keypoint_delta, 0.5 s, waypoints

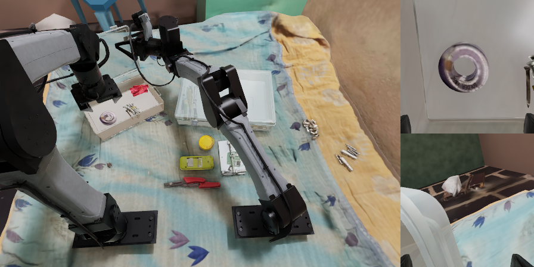R -260 412 590, -98 -2 18, 16 26 95, 61. L -309 481 377, -23 97 13, 82 12 56, 72. Camera 603, 1 87 49, 100 -1 0

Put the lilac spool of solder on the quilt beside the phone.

R498505503501491489495502496 L497509504499503499492496494
